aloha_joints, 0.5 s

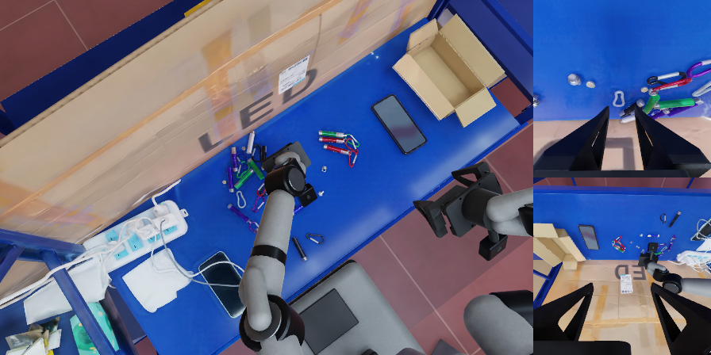R joints 53 81 115 -138 24 -68 -92, 269 -246 326, 54 1 -84, -2 100 0, 89. L joints -54 -8 -69 -47 -72 -27 -52, 539 -94 32, 38 1 -92, 1 100 2, 38. Camera 316 97 1102, 19 -13 -97, -58 -82 0
[-0.943, -0.142, -1.205, -0.816, -1.256, -0.473, -0.900, 0.42, 0.917, 1.418, 2.007, -2.415, 0.427, -1.185, -1.605, 0.99]

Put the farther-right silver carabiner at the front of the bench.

[-0.940, -0.152, -1.201, -0.805, -1.268, -0.478, -0.883, 0.44, 0.917, 1.418, 2.007, -2.415, 0.427, -1.185, -1.605, 0.99]
